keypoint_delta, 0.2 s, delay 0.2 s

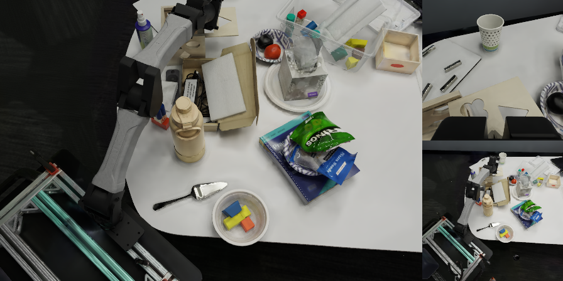R -3 833 825, 28 58 76, 94 0 -34, 0. Camera 978, 0 90 43, 100 1 0

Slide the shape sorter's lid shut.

R499506507495499503504499500
